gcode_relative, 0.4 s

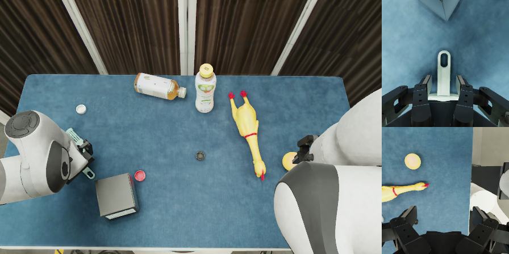R 325 -251 300, -3 1 -100, -100 2 3, 85. L 429 316 23, -1 0 -100, -75 66 0, 40. Camera 210 -29 873, 38 1 -92, 1 -100 0

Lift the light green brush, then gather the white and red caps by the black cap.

T2 G91 G1 X0.3 Y-0.2 Z0.7
